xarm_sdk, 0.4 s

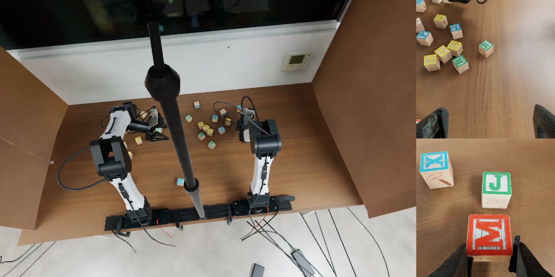R 473 -309 38, 76 -28 -59, -33 -94 2, 29. L 352 132 195, 1 -83 -56, -100 -1 1, 60. Camera -182 -36 1009, 51 -3 -86, -10 -99 -3
right.set_servo_cartesian([473.4, -309.4, 38.3, 178.4, -53.8, -18.0])
right.set_gripper_position(257)
left.set_servo_cartesian([351.6, 132.0, 194.6, 179.5, -56.0, -89.0])
left.set_gripper_position(531)

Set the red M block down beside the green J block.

right.set_servo_cartesian([487.1, -319.1, 21.2, 178.8, -54.8, -19.2])
right.set_gripper_position(0)
left.set_servo_cartesian([351.6, 132.0, 194.9, 179.6, -56.0, -89.1])
left.set_gripper_position(532)
